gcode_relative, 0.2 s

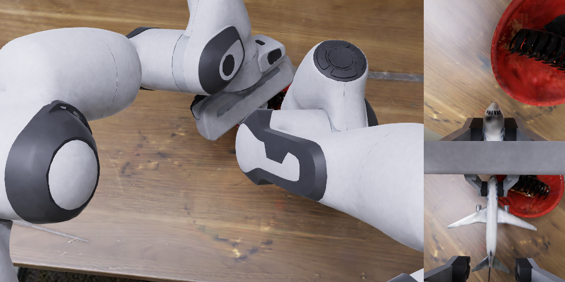R 508 -67 180, 9 10 -99, 71 -71 -1, 40. L 570 1 123, -30 -30 -91, 71 -70 0, 16. Camera 3 25 1135, 46 4 -89, 9 -100 0

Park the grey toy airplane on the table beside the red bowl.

T1 G91 G1 X-0.5 Y1.3 Z0.1 A0.0 B0.0 C0.0 S41.8
T2 G91 G1 X0.6 Y-0.4 Z-0.1 A0.0 B0.0 C0.0 S1.0
